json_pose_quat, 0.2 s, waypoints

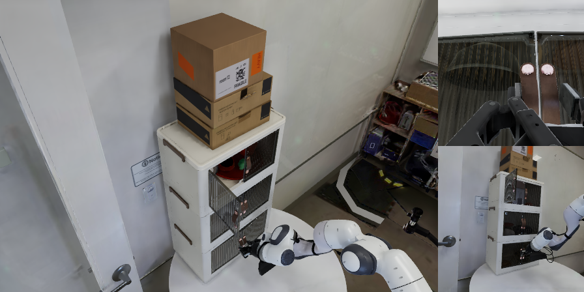R 820 -53 151, 77 -11 -63, 14 99 0, 47. Camera 205 764 1664, 54 -55 -64, -71 -70 0
{"arm": {"position": [0.820, -0.053, 0.151], "rotation": [0.428, 0.063, 0.901, -0.032], "gripper": 0.047}}

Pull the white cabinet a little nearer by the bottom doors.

{"arm": {"position": [0.812, -0.051, 0.148], "rotation": [0.415, 0.056, 0.908, -0.027], "gripper": 0.009}}
